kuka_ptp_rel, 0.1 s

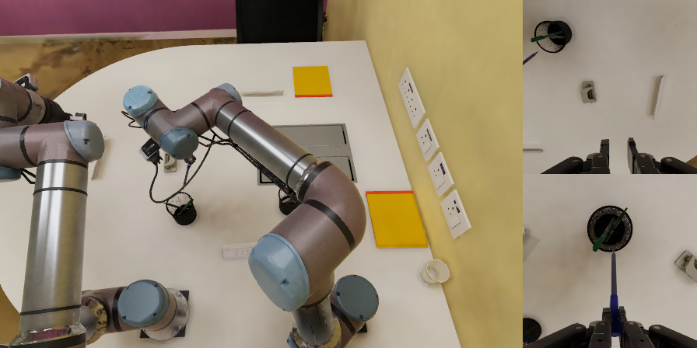R joints 131 -73 79 -96 -101 90, 408 186 270, 13 -15 -98, 74 67 0, 9. L joints 96 -115 102 -104 -92 6, 398 441 453, 48 0 -88, 1 100 0, 21. Camera -154 -45 1080, 53 1 -85, -2 -100 -2

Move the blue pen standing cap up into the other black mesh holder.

R: PTP_REL {A1 0.80, A2 1.35, A3 1.22, A4 -2.39, A5 -0.05, A6 0.83}
R: GRIP(0.2)
L: GRIP(21.5)
